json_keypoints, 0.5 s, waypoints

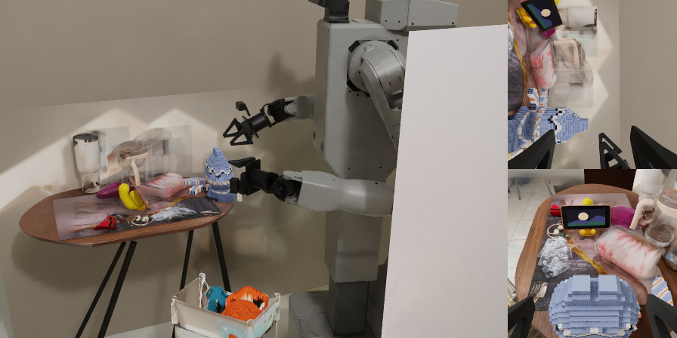R 418 -190 225, 89 18 -42, 20 -98 0, 89. L 431 76 197, 70 -72 0, 1 0 100, 62. Camera 563 1790 832, -11 -93 -34, -99 12 0
{"right": {"points": [311.0, -211.8, 275.2, 406.5, -136.3, 224.7, 428.6, -242.8, 224.5]}, "left": {"points": [347.3, 162.5, 197.2, 431.1, 76.4, 237.9, 430.5, 76.3, 155.7]}}

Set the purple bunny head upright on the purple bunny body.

{"right": {"points": [311.8, -212.2, 273.3, 406.5, -136.2, 221.6, 429.0, -243.9, 221.5]}, "left": {"points": [347.2, 162.3, 196.1, 431.4, 76.7, 237.7, 430.8, 76.4, 154.1]}}
